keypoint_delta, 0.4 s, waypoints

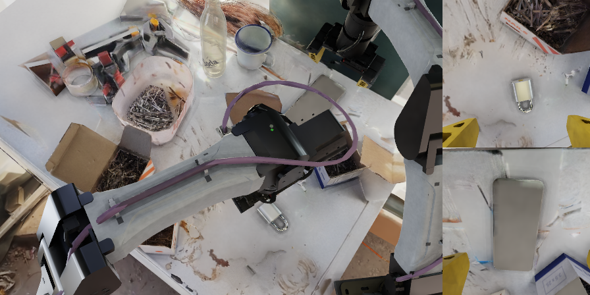R 253 687 509, 2 100 7, 82 3 -57, 94. L 69 646 238, 0 97 24, 85 -13 51, 67. Camera 807, 0 90 43, 100 0 0

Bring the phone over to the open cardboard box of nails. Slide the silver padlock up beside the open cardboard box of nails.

R491547517503504488487496468 L550582505463516478482492464
